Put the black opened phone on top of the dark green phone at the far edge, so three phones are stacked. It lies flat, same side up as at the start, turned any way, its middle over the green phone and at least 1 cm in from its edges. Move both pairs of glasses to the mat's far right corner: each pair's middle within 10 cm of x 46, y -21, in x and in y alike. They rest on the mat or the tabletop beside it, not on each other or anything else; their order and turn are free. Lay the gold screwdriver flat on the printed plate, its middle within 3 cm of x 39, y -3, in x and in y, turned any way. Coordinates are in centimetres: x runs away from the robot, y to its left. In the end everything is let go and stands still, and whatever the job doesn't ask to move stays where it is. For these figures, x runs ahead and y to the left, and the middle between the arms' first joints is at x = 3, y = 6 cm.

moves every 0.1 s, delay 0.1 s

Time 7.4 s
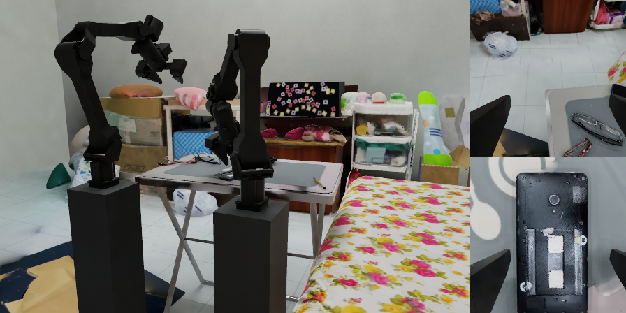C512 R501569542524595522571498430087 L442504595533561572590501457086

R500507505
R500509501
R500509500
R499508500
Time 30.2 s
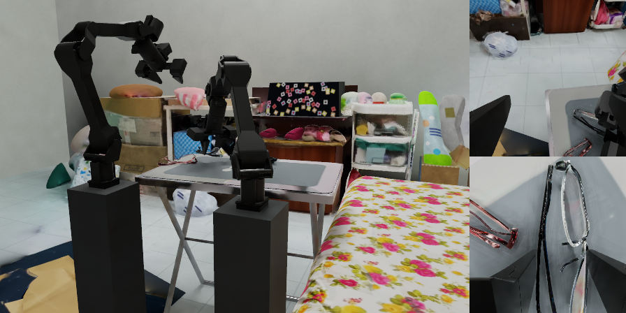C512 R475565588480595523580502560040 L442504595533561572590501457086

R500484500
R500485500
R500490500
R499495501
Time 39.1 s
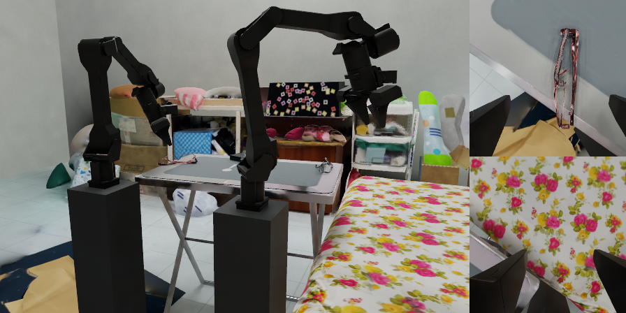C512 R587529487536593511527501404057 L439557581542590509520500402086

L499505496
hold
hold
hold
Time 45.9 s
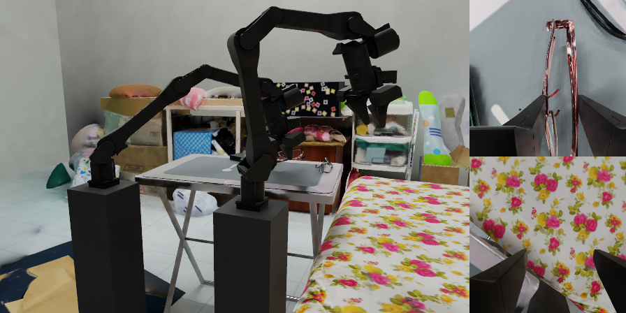C512 R587529487536593511527501404057 L541564554535591523551502414025

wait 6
L501506501
L503511502
L503515502
L503513502
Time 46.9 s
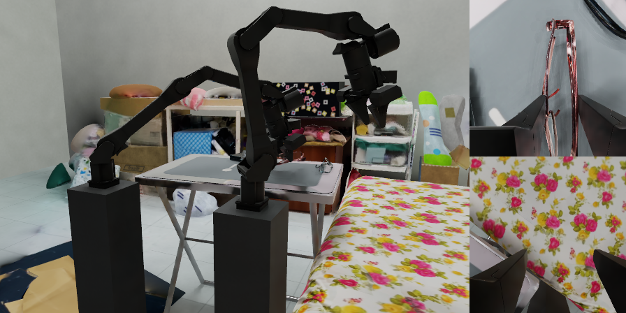C512 R587529487536593511527501404057 L542567555534591523551502414025

L503510503
L503510502
L502509501
L501507501
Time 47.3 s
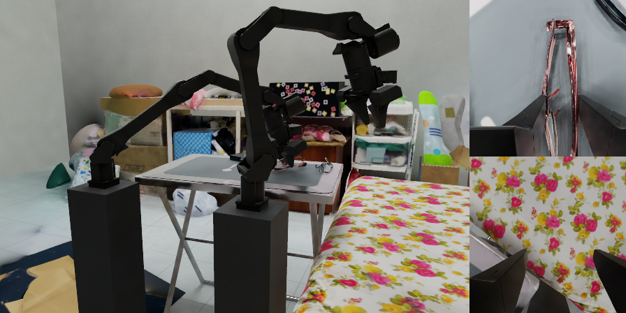C512 R587529487536593511527501404057 L543571556534591523551502414025

L501505500
L500504500
L499503500
L499502499500500500521
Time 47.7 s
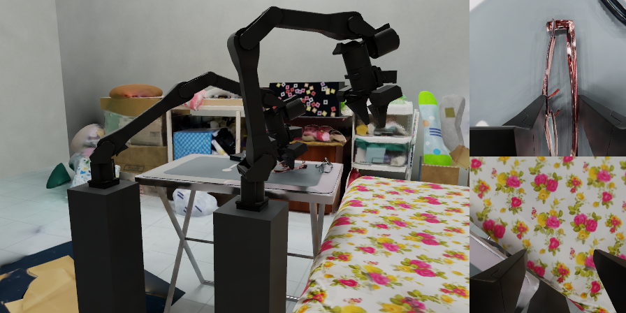C512 R587529487536593511527501404057 L543573556534591523551502414030

L499501500500500500521
L500500500500500500510
hold
hold
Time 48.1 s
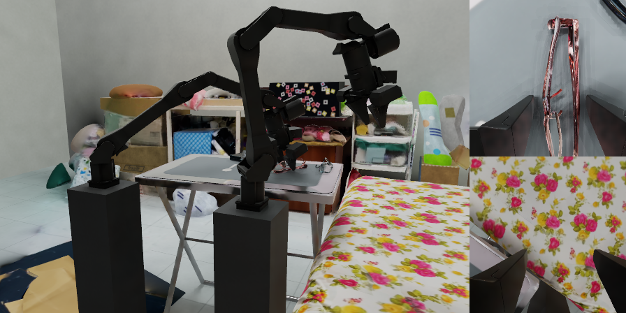C512 R587529487536593511527501404057 L543573556535591523551502414045

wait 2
L500495500
L500490500
L498490499
L497492498
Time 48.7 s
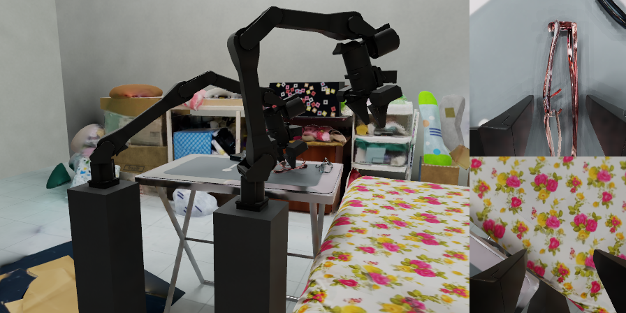C512 R587529487536593511527501404057 L543570556535591523551502414045

L496492497500500500540
L497490497500500500540
L498492499500500500527
L500496500500500500505
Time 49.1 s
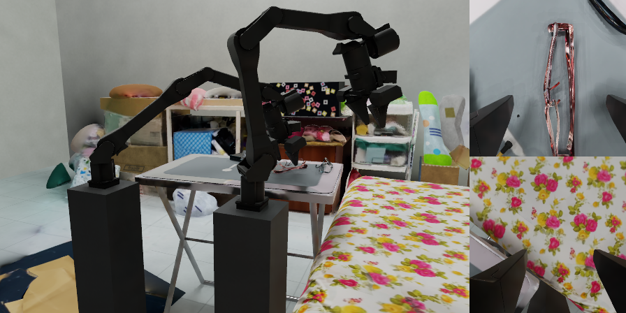C512 R587529487536593511527501404057 L542567555535591523551502414087

hold
hold
hold
hold
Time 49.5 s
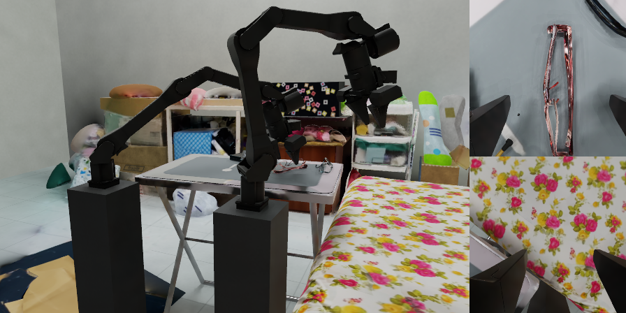C512 R587529487536593511527501404057 L542567555534591523551502414086

L498496499500501499500
L493483498500504498500
L485468496501507497500
L478455494501510496500
L472452492502512496500
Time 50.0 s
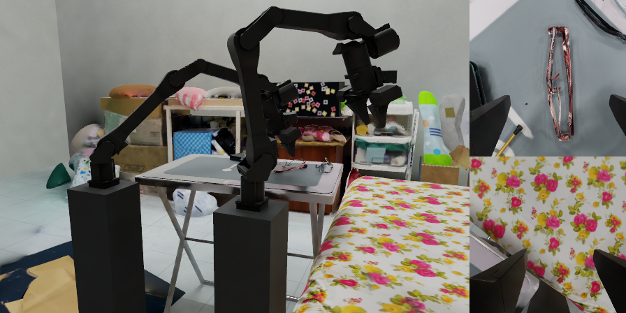C512 R587529487536593511527501404057 L535553553540589520542501409086

L469454490502513496500
L469460489502512496500
L474469491502509496500
L483482495501506497500
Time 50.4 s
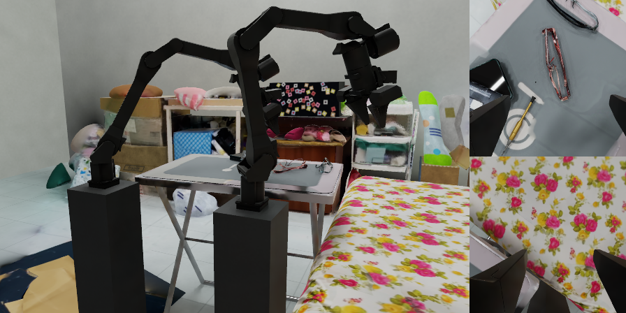C512 R587529487536593511527501404057 L524538550548586516528502404086

L493493498
L498499499
hold
hold
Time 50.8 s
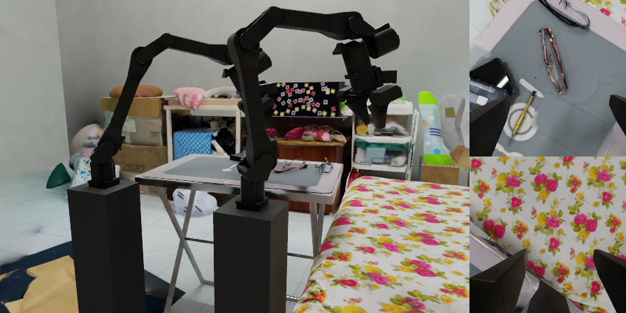C512 R587529487536593511527501404057 L523537550549586515527501404086

hold
hold
hold
hold
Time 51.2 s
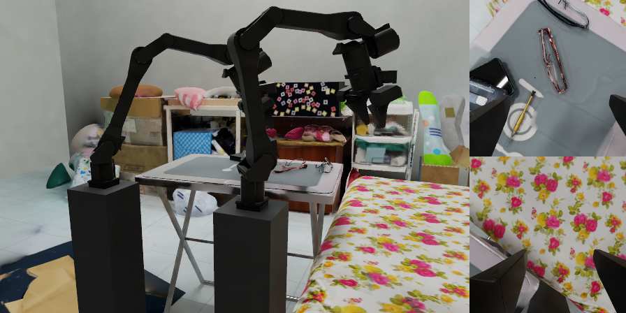C512 R587529487536593511527501404057 L523537550549586515527501404086

hold
hold
hold
hold
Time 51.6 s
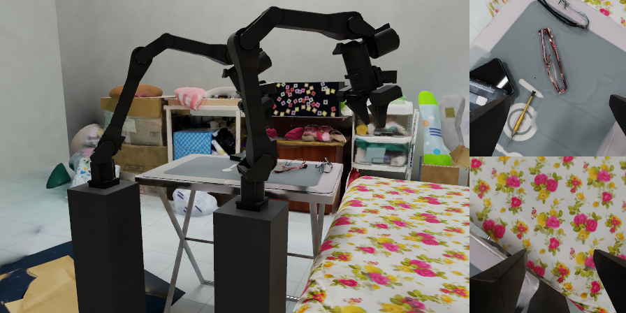C512 R587529487536593511527501404057 L523537550549586515527501404086

hold
hold
hold
hold
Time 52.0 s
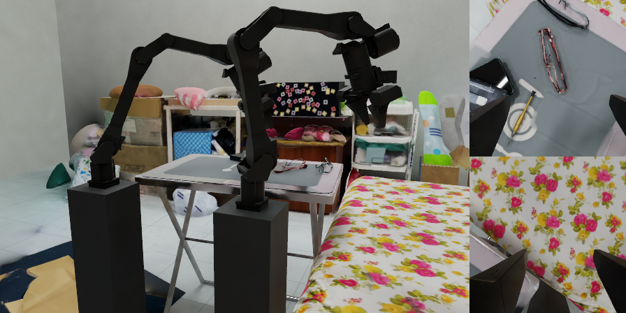C512 R587529487536593511527501404057 L523537550549586515527501404086

done
